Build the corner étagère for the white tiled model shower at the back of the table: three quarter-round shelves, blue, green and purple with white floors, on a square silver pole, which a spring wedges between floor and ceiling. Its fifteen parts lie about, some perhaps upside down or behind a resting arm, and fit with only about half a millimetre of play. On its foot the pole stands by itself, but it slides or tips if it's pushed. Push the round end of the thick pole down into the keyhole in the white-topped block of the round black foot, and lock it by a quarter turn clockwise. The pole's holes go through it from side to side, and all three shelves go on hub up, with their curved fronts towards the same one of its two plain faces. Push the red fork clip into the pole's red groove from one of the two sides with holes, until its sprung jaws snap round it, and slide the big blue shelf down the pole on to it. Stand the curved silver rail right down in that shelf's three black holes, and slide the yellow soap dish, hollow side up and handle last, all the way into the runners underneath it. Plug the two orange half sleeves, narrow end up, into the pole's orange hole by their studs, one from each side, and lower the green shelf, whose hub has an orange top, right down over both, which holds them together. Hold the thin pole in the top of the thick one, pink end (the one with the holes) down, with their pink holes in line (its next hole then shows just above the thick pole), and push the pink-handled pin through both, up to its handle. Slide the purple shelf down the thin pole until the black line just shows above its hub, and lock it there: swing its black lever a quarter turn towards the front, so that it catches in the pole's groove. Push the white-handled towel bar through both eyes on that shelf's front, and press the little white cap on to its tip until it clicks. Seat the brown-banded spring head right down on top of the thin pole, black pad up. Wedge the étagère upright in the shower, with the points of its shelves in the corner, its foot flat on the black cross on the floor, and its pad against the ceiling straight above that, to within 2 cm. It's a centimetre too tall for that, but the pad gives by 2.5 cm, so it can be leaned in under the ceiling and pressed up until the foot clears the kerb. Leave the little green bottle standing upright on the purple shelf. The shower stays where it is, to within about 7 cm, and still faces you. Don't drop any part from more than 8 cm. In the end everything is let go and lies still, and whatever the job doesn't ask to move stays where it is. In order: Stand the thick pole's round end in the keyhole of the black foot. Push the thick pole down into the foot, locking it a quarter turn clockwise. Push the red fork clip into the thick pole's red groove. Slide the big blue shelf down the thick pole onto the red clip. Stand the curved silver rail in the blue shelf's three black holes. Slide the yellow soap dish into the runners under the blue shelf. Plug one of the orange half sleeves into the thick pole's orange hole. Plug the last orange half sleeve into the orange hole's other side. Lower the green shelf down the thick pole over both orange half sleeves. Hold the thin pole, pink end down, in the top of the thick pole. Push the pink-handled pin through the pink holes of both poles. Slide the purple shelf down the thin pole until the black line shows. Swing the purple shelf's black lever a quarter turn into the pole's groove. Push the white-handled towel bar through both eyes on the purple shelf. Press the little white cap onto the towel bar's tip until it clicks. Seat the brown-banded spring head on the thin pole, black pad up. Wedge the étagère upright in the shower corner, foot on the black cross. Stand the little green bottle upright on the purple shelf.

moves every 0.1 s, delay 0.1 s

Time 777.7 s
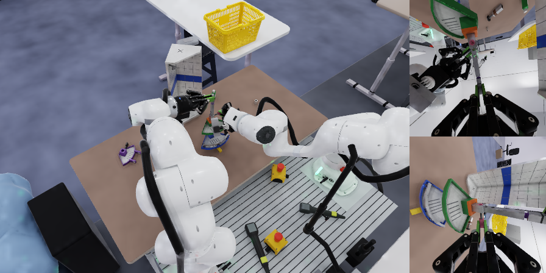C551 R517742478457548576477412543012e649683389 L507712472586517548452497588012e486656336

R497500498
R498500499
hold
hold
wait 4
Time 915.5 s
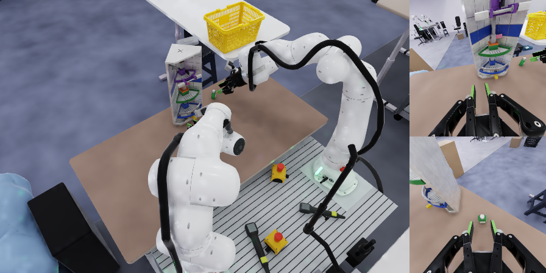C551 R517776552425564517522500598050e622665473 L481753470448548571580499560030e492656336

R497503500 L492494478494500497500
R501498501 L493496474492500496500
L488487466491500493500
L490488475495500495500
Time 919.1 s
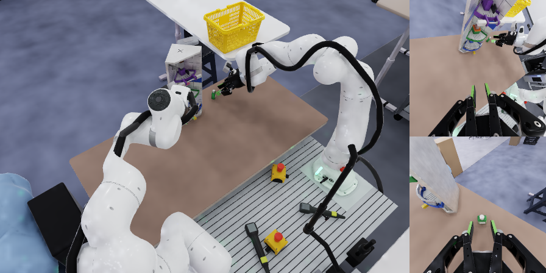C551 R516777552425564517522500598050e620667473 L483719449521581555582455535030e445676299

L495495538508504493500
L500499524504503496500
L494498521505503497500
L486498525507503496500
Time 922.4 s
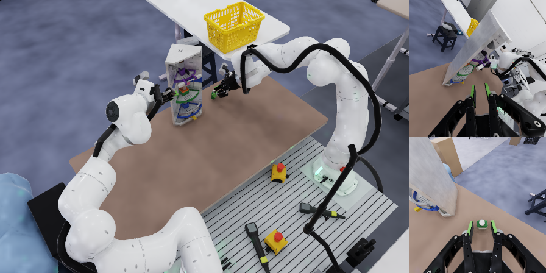C551 R511782553425564517522500598050e615670476 L466718482551546573569427498030e420698320

R495503502500500500460
R497501501500500500460
R499500501500500500460
R499500500500500500462
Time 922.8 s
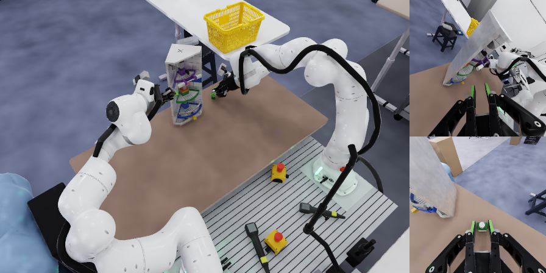C551 R510782554425564517522500598030e614671476 L466718482551546573569427498030e420698320

R499500500500500500469
R499500500500500500470
R499500500500500500470
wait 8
R501486500
R501472500499501499490
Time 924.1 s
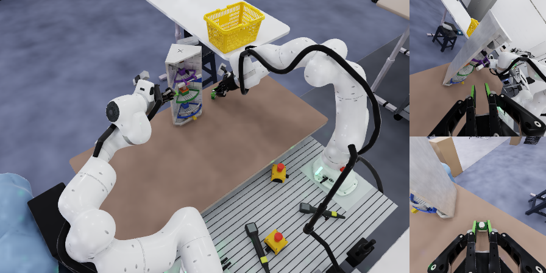C551 R509781554425564517522500598030e616670475 L466718482551546573569427498030e420698320

R515460492496504495490
R530461482493507492490
R541467474494507492490
R543470474495505493490
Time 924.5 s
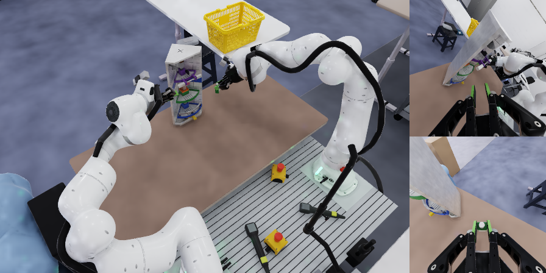C551 R518764549432571518531505595030e628663468 L466718482551546573569427498030e420698320

R538479478496504494490
R531483481497504495490
R527485483498503496490
R518492489499502497490
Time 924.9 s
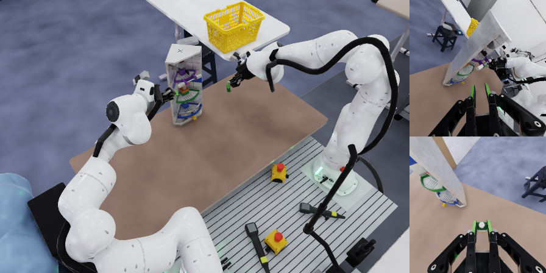C551 R532756541438576518536507593030e644656461 L466718482551546573569427498030e420698320

R520490489499502498490
R523489486498503497490
R531484480498503496490
R521488487499502498490
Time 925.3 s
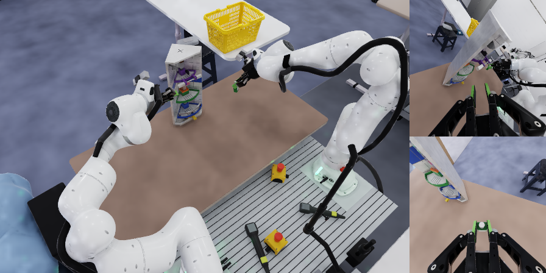C551 R542750534441579519541509591030e656655455 L466718482551546573569427498030e420698320

R519492489499502498490
R521492487499503496490
R531485480498504496490
R522487486499502498490
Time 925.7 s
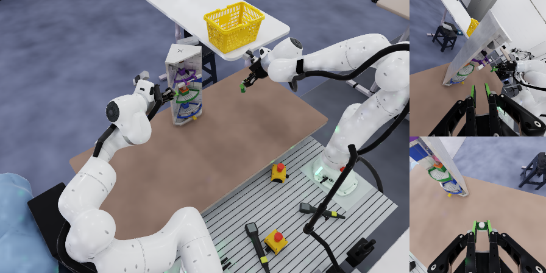C551 R550746529445581519545510589030e665656448 L466718482551546573569427498030e420698320

R520493488499502497490
R521493487499504496490
R530486480499504495490
R521489485499502497490
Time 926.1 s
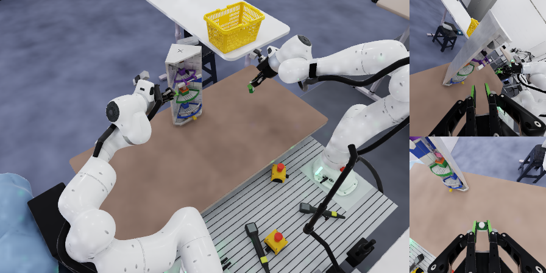C551 R558742523449584520549510587030e674658437 L466718482551546573569427498030e420698320

R519494488499503496490
R521494486498505496490
R530487479498506495490
R521489485500504497490
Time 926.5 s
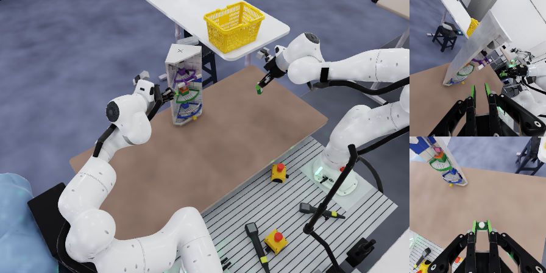C551 R567737516454587519555511583030e681663427 L466718482551546573569427498030e420698320

R517495488499505495490
R515498487498506494490
R519492484498506494490
R516491486499505496490
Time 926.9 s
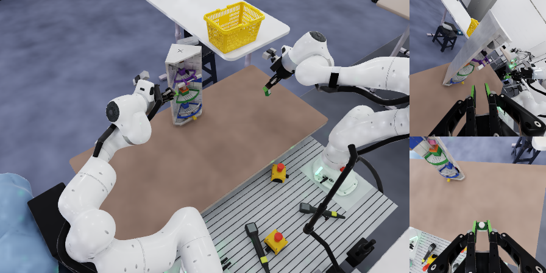C551 R574734510461590520562510578030e686668419 L466718482551546573569427498030e420698320

R511498492500503496490
R506500494500505495490
R505499493499507494490
R505498492499506494490
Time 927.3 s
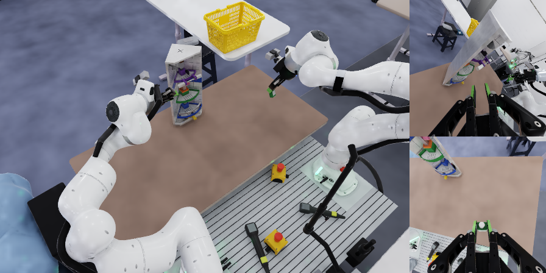C551 R577734506468593521568507573030e687670414 L466718482551546573569427498030e420698320

R505498494499505496490
R505500495499505496490
R504500497500503497490
R501500498499507494490
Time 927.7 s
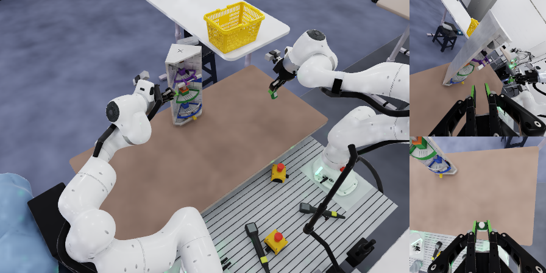C551 R578733504474594520572505569030e684670413 L466718482551546573569427498030e420698320

R499502497498513490490
R498501499499509492490
R498500501500502497490
R504501502
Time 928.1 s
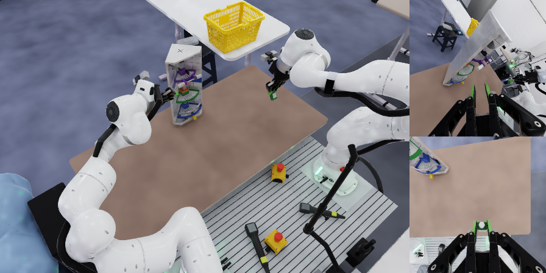C551 R577734503484597520580500560030e679668413 L466718482551546573569427498030e420698320

R502501499
hold
Re510499509
Re519496521
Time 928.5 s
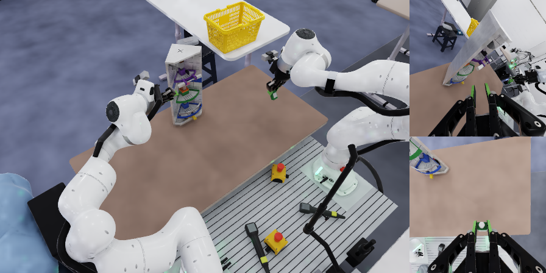C551 R577734503484597520580500560030e680667415 L466718482551546573569427498030e420698320

hold
R501502501
R502501502
hold
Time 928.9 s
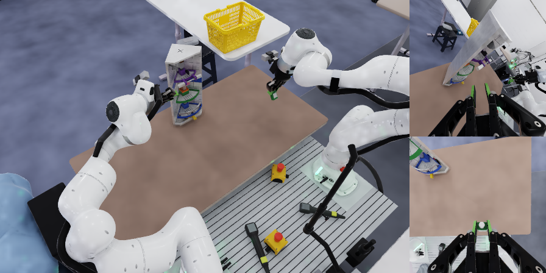C551 R577734503484597520580501560030e684667419 L466718482551546573569427498030e420698320

hold
hold
R486497500505500503490
R471492498509501506490
R472494496509501505490
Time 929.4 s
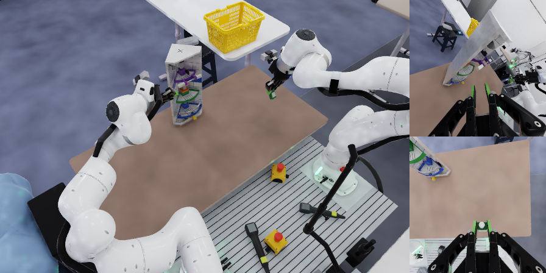C551 R571732503480594527580500560030e683666418 L466718482551546573569427498030e420698320

R475495497505500503490
R471492501504501503490
R464490499505501503490
R478495499503500501490
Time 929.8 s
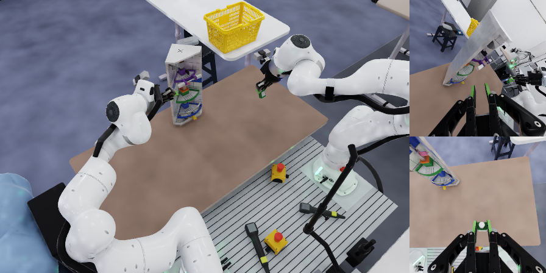C551 R559729501475591534580500560030e679665419 L466718482551546573569427498030e420698320

R481495499503500501490
R474492499503501502490
R463490497504501503490
R478495500
